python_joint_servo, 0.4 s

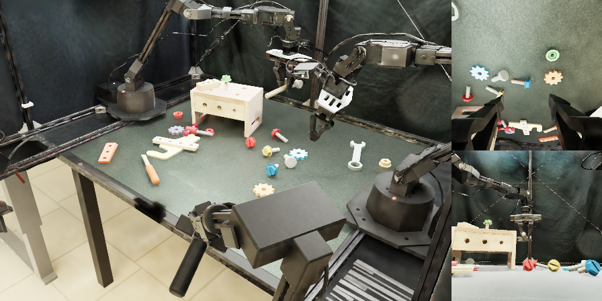R joints -1 -42 49 1 62 -11, -3 -248 166, -5 36 -93, -98 -20 -3, 57. L joints 30 33 -31 2 86 -55, 265 21 134, 3 -3 -100, 6 100 -3, 15. Camera -792 -642 604, 65 57 -50, 65 -76 -1
right.servo_j([-0.014, -0.725, 0.859, 0.024, 1.079, -0.197])
right.gripper.move(0.057)
left.servo_j([0.521, 0.573, -0.548, 0.032, 1.509, -0.958])
left.gripper.move(0.015)

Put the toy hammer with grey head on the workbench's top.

right.gripper.move(0.058)
left.servo_j([0.423, 0.236, -0.244, 0.027, 1.573, -1.327])
left.gripper.move(0.000)
